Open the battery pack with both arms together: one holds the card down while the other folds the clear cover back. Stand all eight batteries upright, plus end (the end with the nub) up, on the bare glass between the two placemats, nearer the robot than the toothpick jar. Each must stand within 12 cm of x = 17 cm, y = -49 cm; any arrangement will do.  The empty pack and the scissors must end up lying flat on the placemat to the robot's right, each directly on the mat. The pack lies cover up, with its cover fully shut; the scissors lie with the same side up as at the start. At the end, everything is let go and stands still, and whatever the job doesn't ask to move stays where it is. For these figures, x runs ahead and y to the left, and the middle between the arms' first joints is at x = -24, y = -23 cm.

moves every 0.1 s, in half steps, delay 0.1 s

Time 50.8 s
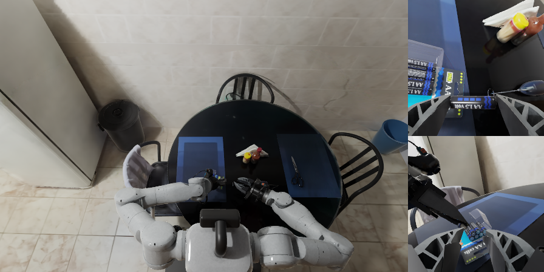C555 R547800385418514555557522579028e630748289 L530809389552571547585450482050e421750336

R484484503503502522500 L535466501493498467500
L537466500493498467500e497524478
L537468500492500465500e499526478
L536468498492500465500
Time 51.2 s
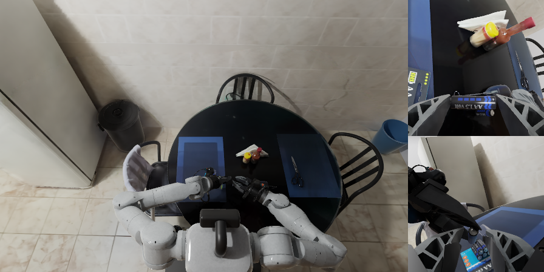C555 R544797385417502556554528580028e627754288 L537802389567560544572432484050e419753333

R483502514 L520480500496498480500
R464502524 L508490500
R468496521 L504494501
R481496514 L502494502
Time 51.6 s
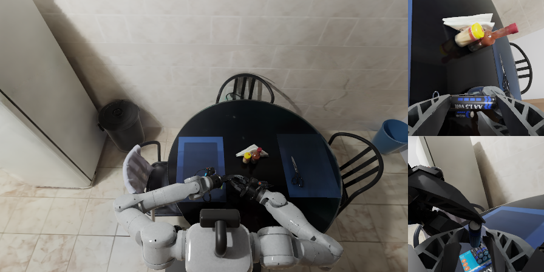C555 R541798388417502556554528579028e625757289 L542798388575550543560421487050e419755331

R491498508500500500481 L500496502
R497498503500500500481
R498500500500500500490
hold
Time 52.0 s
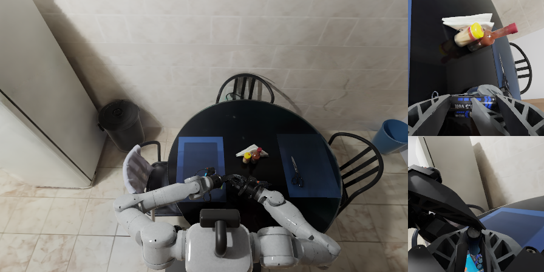C555 R539797390417502556554528579013e624759290 L542798388575550542560421487050e420755331

L500496502500500500514
L500496500500500500514
R500498500500498500505 L502498500500500500509
R500498500
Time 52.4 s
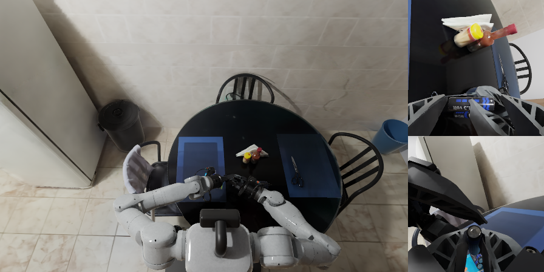C555 R539797389417502556554528579013e624758290 L542798389575550543560421487062e419755331

R521504491499500494500 L478498494502500508500
R539510479497500488500 L455498489503500516500
R553520472495500475500 L454512496506500527500
R557528471492500465500 L462528506508500535500
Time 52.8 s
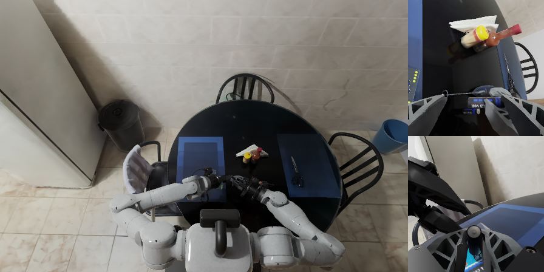C555 R544799387417508556556526579013e627753289 L536798388570556544567427486063e417753331

R559528471492498461500 L467534509508502535500
R559530469492498461500 L467536509508502535500e515506511
R559530469492498463500e523424495 L466536511508500537500e519510512
R558532467490498463500 L468536511508500535500
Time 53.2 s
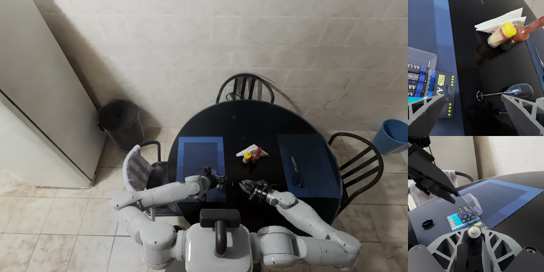C555 R556805382423533555562514578013e634738288 L528805390553570547584448482063e419752334

R549544473490500465500 L466536511508500535500
R536552478493498467500 L466536511508500535500
R517534486494498483500 L483522506505502522500
R505530493496500491500 L484520503504500518500
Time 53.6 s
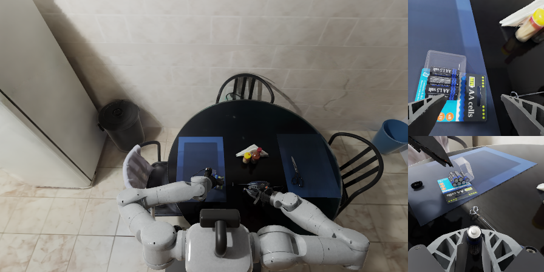C555 R566813378433553553563503577013e636730288 L522812392535578551594471481063e423752337

R502538498498500490500 L479522507505500522500
R498536498498500492500 L483522506502502520500
R500528502 L485516507503500516500
R500512502 L485514505503500514500e511510502
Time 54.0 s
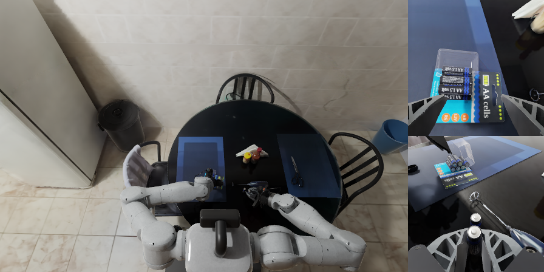C555 R566821377437558552563500577013e635734288 L518816394524581553597484480063e426753339

L486514503503500512500e510510500
L490514502502500510500
L492512500502500510500
L492512500502500510500
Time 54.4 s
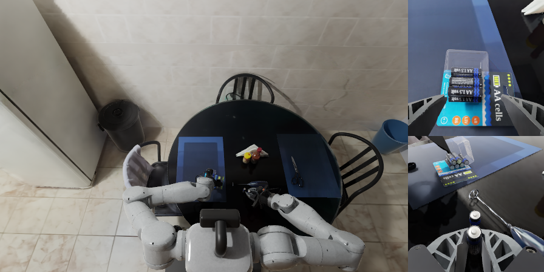C555 R566822377437558552564500577013e635735287 L515818395518582555598492480063e428754340

L492510502502500508500
L492510502502500508500
L491510504502500508500
L494506501501500506500
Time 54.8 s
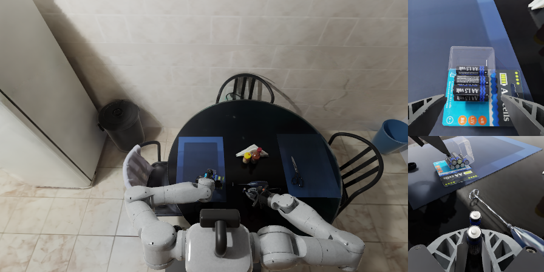C555 R566822377437558552563500577013e635735287 L514820395513582556598498480063e429754341

hold
hold
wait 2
R500510500 L503518514
R500520500 L504534528
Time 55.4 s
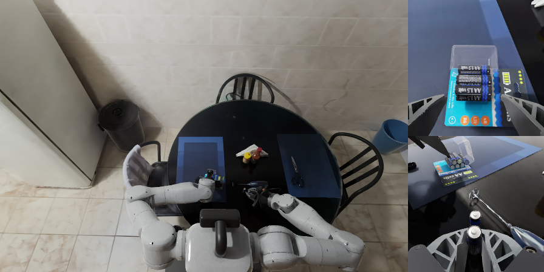C555 R566822377437558552563500577013e635736287 L514821396512582557598500480063e430755341

R498518498 L501530522
R498512498 L500522510
R498504500500500500516 L502510502498502500483
R498502498500500500516 L500506498498502500483
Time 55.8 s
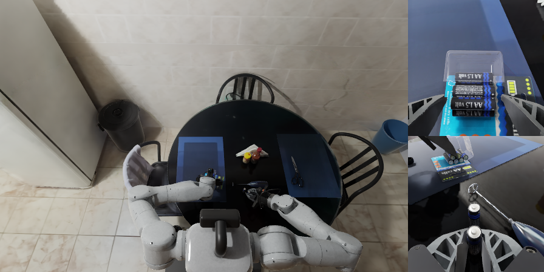C555 R566825377437558552564500577013e634738287 L514825400512581557598500480063e432755342

R498500498500500500510 L500504498498500500490
hold
R496472499 L497482488
R496444499 L496464480500500498500
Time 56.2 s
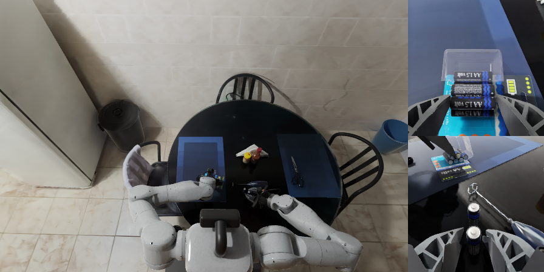C555 R566824377437558552564500577028e634737287 L514825399511582556598500480050e432755342

R485438505504498511500 L517452482498500482506
R473444506505498522500 L530456485496500470500
R465458510504500530500 L534460489495500466500
R458464515508500535500 L536470486493500467500
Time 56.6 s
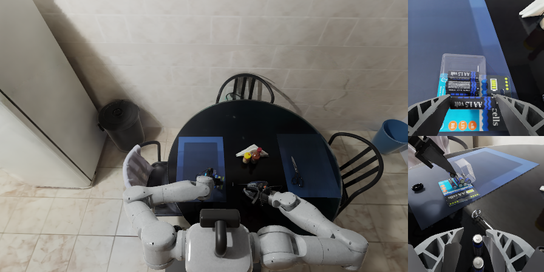C555 R562812379431550553563505577028e635733288 L518817396523581554597486479050e427754340

R459470517508500537500 L539470490493500467500
R459466519508500537500 L539470490493500467500e484516475
R460466521508502537500 L537470490492500465500e483518471
R457466519508502537500 L536472486490500465500
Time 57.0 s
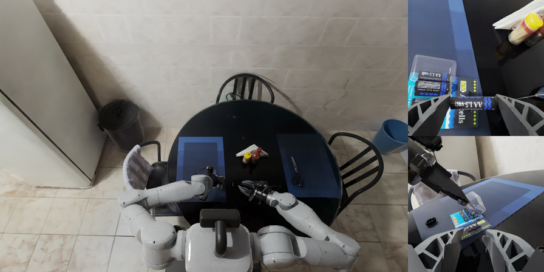C555 R553804382420526554559518579028e632743287 L526810393543575550590462480050e424755336

R457466518508502535500 L534472489491498467500
R459466519508502535500 L537470490492498465500
R476482511505500522500e472548494 L535472490492500465500
R493496506501500506500e486524493 L534474489493500467500
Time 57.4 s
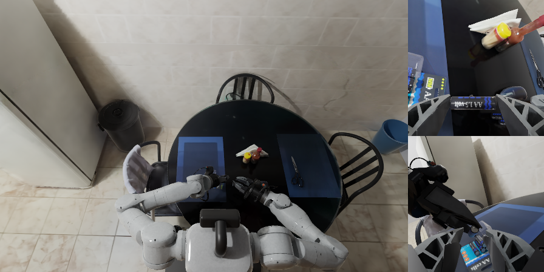C555 R545797385417504555554527580028e627754287 L534804391561565545577439483050e421757331

R502500502 L533474491493498467500
L535474490491500467500
R480504510 L519484494494500481500
R462502524 L508492498e506514490
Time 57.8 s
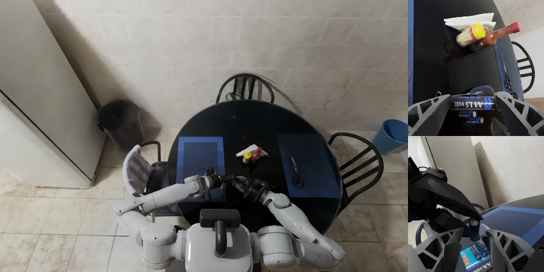C555 R544797386417503556554528579028e625757286 L541799389575551542561422486050e420759328

R468496521 L504496499e505512493
R481496514 L504496499
R493500506500500500481
R498500502500500502481
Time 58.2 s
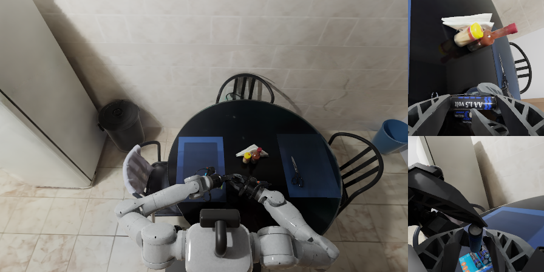C555 R539797389417502556554528579024e622761288 L542798389575551542560421487050e421761327

R500500500500500500490
hold
L500498500500498500514
L500498500500500500514
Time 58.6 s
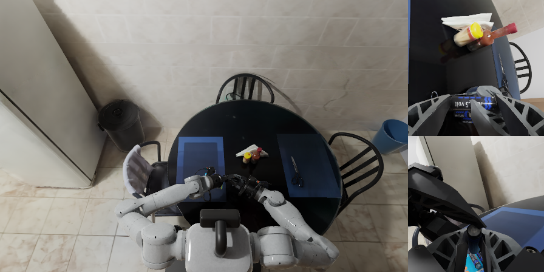C555 R539797389417502556554528579013e622761288 L542798389575551542560421487050e421761327

R498500500500500500505 L502500498500500500509
hold
R518504490499500496500 L476500493502500508500
R536506478498500492500 L454498487503500516500
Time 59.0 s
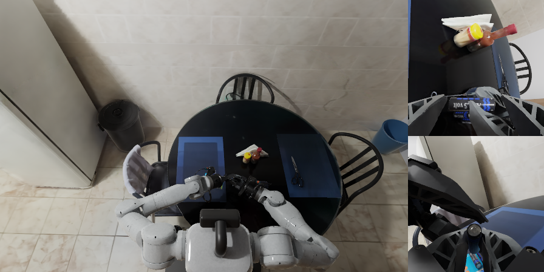C555 R539797389417502556554528579013e622761288 L542798389575550542560421487063e421761327

R553516472496502480500 L453514498508500527500
R559522469494500473500 L461530508510500535500
R558526467493498469500 L467538507508500535500
R561528469493500469500 L469538509508502535500
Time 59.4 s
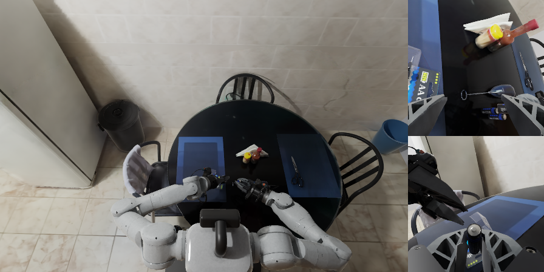C555 R550801384418516556558522579013e630749286 L532803389562564546576437484063e418758328

R560526467493500469500 L467540509508502535500
R560526465491500469500 L464540512508500537500e521510512
R558526465491498469500 L463540510508500537500e523514511
R556528465493498469500 L467540509507500533500
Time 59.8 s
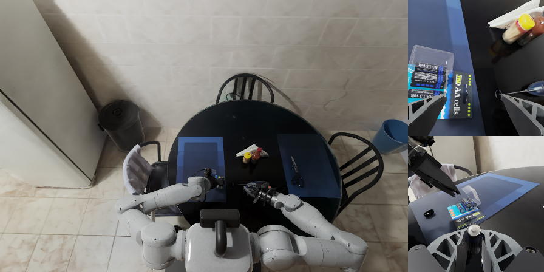C555 R562806378425537555562512577013e635732287 L524811391543575550590461481063e422758331

R534516478496500482500 L480526504502500520500
R521526481495500485500 L483522506504500520500
R521538485494500483500 L477526507505500523500
R520536488495500485500 L478528505503500522500
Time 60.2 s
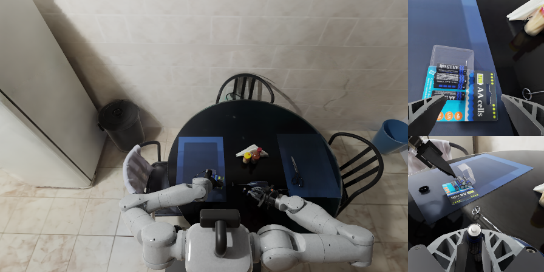C555 R570811374431550553563505577013e637721290 L519817392529580553595478480063e425759333

R513520493498500492500 L487514505503500514500
R505518497499500494500 L491510504502500510500
R504524499499500494500 L489512504503500512500
R500520502499502496500 L489512504503500512500
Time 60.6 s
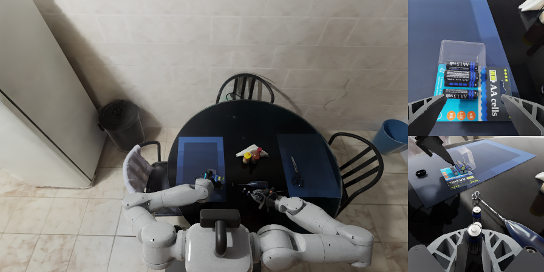C555 R572816372435555552563502578013e637722289 L516820393521582554597489479063e427760335

R501514506 L490510502502500510500
R501512506500500498500 L491508504502500508500
R503510503 L493508504502500508500
R503508505502500498500 L493506504504500507500
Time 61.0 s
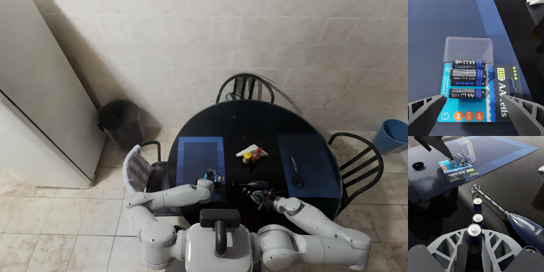C555 R572819372436557551563502578013e636726288 L515822393516582555598494479063e429760336

R503510503 L494506501501500506500
R501508504500502498500 L494508501501500506500
R500508502 L494506501
L496502501
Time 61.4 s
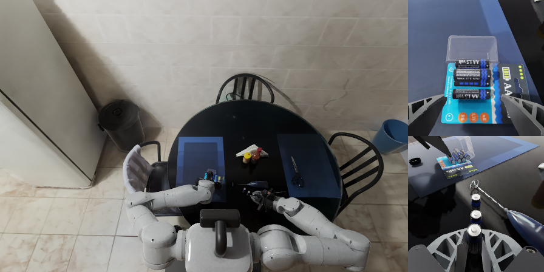C555 R572821372437558551563500577013e636728287 L514823394513582556598499479063e430760336

hold
hold
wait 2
R502510502 L498518509
R502520502 L499534516
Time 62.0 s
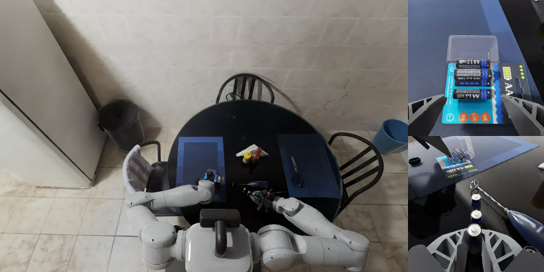C555 R572822372437558551563500577013e636729287 L513824394512582556598499479063e430761336

R500516500 L499530515
R500508500 L502520508
R500504500500500498516 L503510503500500500482
R500502500500500498516 L502504498500500500482
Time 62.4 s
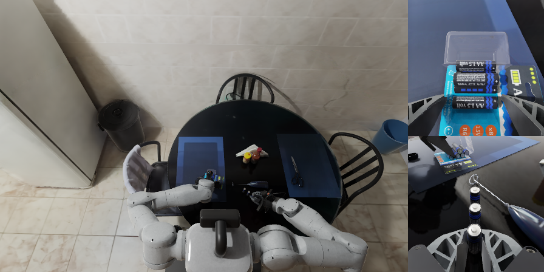C555 R572825372438559552564500577016e635733286 L513828397512582556598500479059e431761336

R498498500500500500510 L502502498498500500490
L502502498
R496470501 L501482487
R498442500 L500464480500500498500
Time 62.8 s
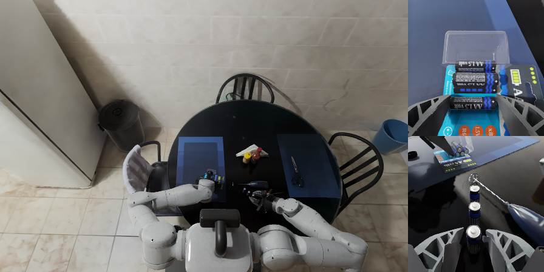C555 R572824372438559552564500577028e635732286 L513828397511582556598500479050e431761336

R483438506504498511500 L517452484499500484506
R467448509505496522500 L530452489496500472500
R454458516504498530500 L537456492495500466500
R449462529510500535500 L539462492492500465500
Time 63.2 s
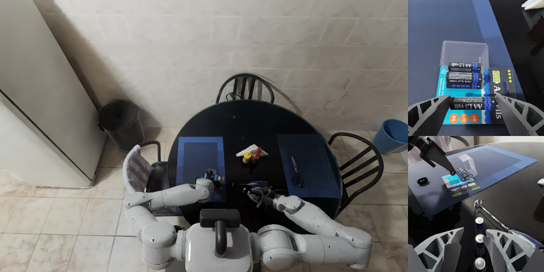C555 R567812374431550552563506578028e636726288 L517820394523581554597487479050e427760335

R448464532510502537500 L537466492492500465500
R448462534508502537500 L538464494493498467500e487512476
R448460532508502537500 L538466494493498467500e491516475
R446462532510502539500 L539466492492500465500
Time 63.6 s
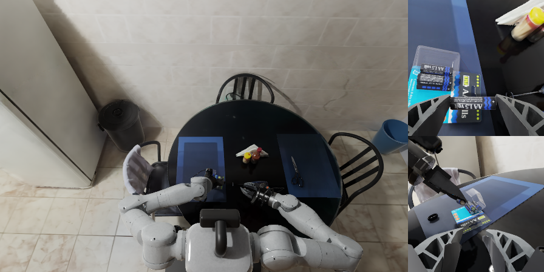C555 R556805379421528554559517578028e632742285 L525812392542576550590462481050e424760331

R445464530508502539500e456590495 L535468492492500465500
R448464532508502537500 L538466494492500465500
R472478520505502522500 L536466494493500467500
R492494510501502506500 L536466494493500467500
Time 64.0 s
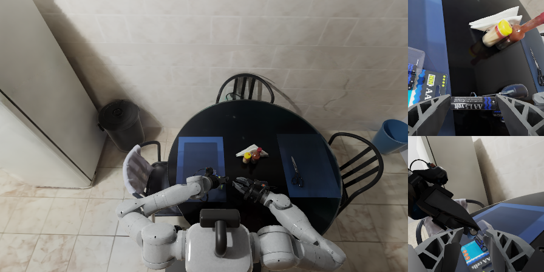C555 R545798385417504555554527579028e625757284 L534805390561565545577439482050e422762327

L536468494491498467500
L536470494491498467500
R482500512 L524480497496500480500e507520484
R464500524 L508492498499500494500e508514490
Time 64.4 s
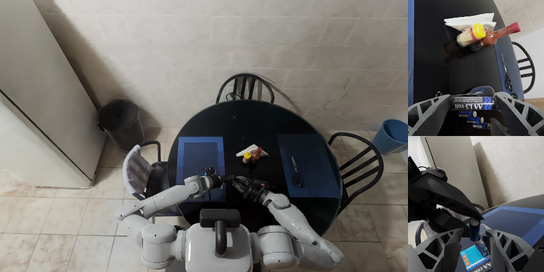C555 R544797386417503556554528579028e624759284 L541799389575551542561422486050e422764325

R470498521 L502494502
R483498514
R493500508500500500481
R498500502500500500481
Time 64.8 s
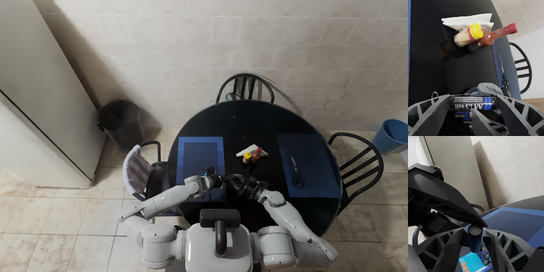C555 R539797389417502556554528579028e621762287 L542798389575550542560421486050e423765324

R500502500500500500490
hold
R500500500 L502498500500500500514
L502498500500500500514
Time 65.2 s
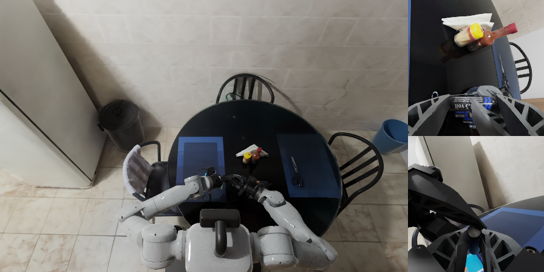C555 R539797389417502556554528579013e621763287 L542798389575551542560421486052e423765324

R500500500500500500505 L500500500500500500509
hold
R519504492499500496500 L476498495502498508500
R539506483499500494500 L455496491503498516500
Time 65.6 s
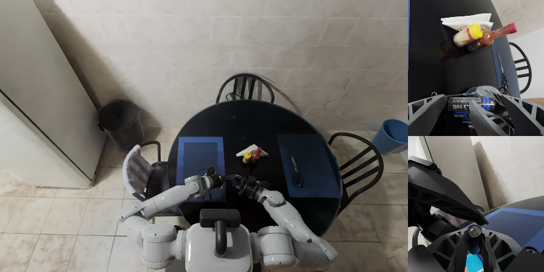C555 R539797389417502556554528579013e621763287 L542798389575550542560421486063e423765324

R557512481497500484500 L455510501505500525500
R564520482495500477500 L462526512507502533500
R566518486495500475500 L466534515508502537500
R566520486495500475500 L467536517510500537500
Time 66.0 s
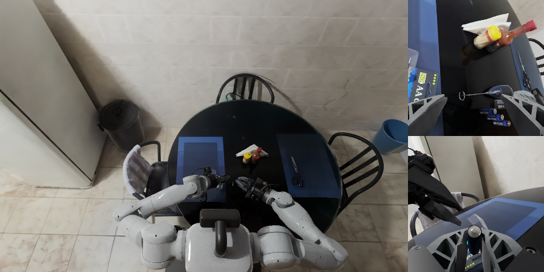C555 R551800386418514556557523579013e627753285 L532802389563564545576437484063e420762325

R566520486495500475500e525446491 L467536517510500537500
R566520484495500475500e523444493 L467538517508500537500
R564520484495500475500 L467536517508500535500e526510517
R564520484492500473500 L467536517508500535500e528512514
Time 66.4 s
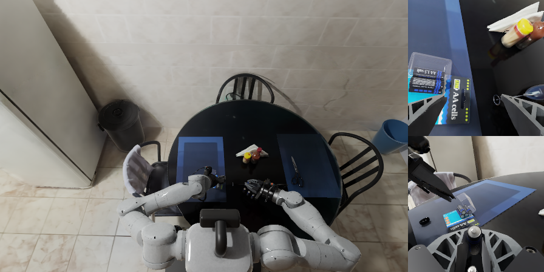C555 R565804383422531555561515578013e633741284 L525809393543575550590461481063e424761330

R564520484492500473500 L466538515506500536500
R564522484495498475500 L466540515506502538500
R536516488497498484500 L482522510505500522500
R527526492497500486500 L484520510504500520500
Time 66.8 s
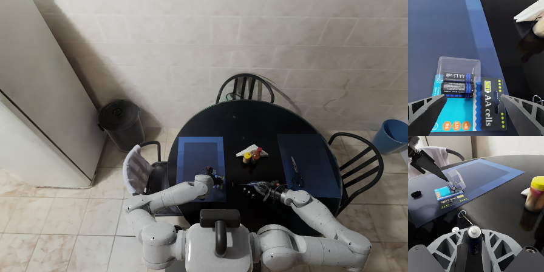C555 R577808381429546553563507578013e636728287 L518816396524581553597484480063e429763333

R525534493497500484500 L476524513505500525500
R525534493495502485500 L478524511505500523500
R512516497498502492500 L489514506503500512500
R504516499499500496500e496520491 L497504503
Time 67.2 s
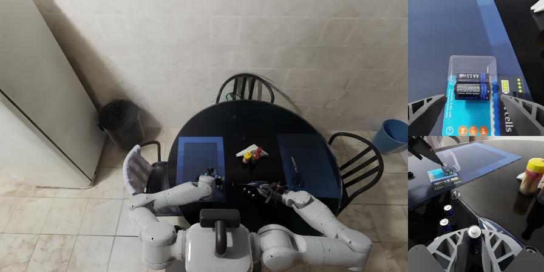C555 R582814380434554553564503577013e636728287 L514820398512582556598499480063e432763335

R500522498499498496500e495532487
R500520502499500496500
R501514504
R498510502500502498500
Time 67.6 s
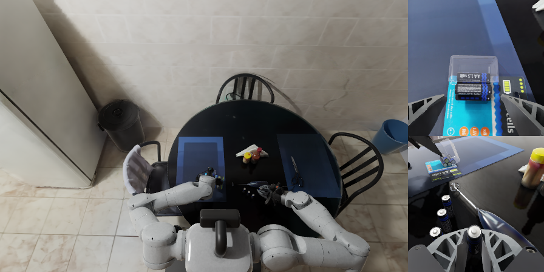C555 R582818379436557551563501578013e635732285 L514820398512582556598499480063e432763335

R500510500
R498508500500500498500
R498510502
R500508502500500498500
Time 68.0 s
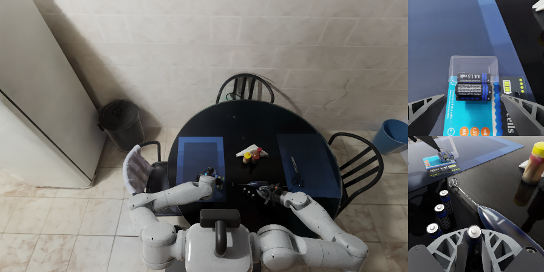C555 R582820379437558552564501577013e635734285 L514820398512582556598500480063e432763335

R500506502
hold
hold
hold
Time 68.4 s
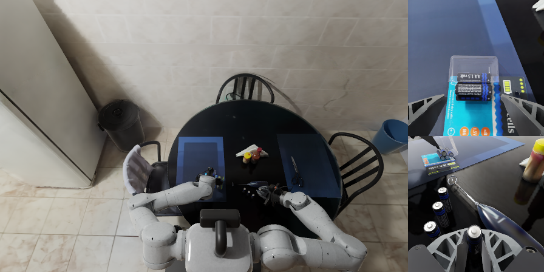C555 R582822380437558551564500577013e635736285 L514820398512582556598500480063e432763335

hold
R500510500 L501508506
R500520500 L503518514
R500518500 L504520518
R500510502 L504520518
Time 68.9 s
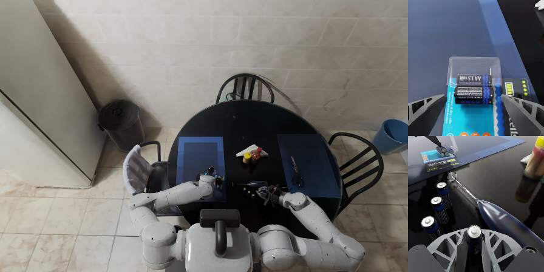C555 R582824379437559551563500577013e634738284 L514822400512582556598500480063e433764335

R500502502502500500516 L503516516
R498500500500500500516 L502514510
R500500500500500500510 L501506506500502500483
L502502502500502500483
